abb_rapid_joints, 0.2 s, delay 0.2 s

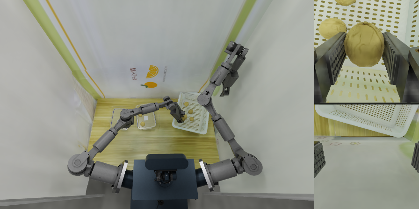R joints -158 -100 -14 -65 93 -129 52, 475 -383 409, -1 1 -100, 100 0 -1, 81. L joints 1 113 -17 -35 -96 58 33, 420 -186 66, -7 -45 -89, -99 14 1, 35. Camera -97 45 1324, 46 -2 -89, -2 -100 1
T_ROB_R: MoveAbsJ [-158.1,-100.0,-14.2,-64.9,93.0,-128.6,51.5], vmax, fine, tool0;
T_ROB_R: g_MoveTo 80.6;
T_ROB_L: MoveAbsJ [1.4,112.8,-17.3,-35.2,-95.9,58.2,33.0], vmax, fine, tool0;
T_ROB_L: g_MoveTo 35.2;

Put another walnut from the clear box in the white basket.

T_ROB_L: MoveAbsJ [2.1,114.6,-15.9,-31.9,-97.2,56.8,35.0], vmax, fine, tool0;
T_ROB_L: g_MoveTo 49.0;
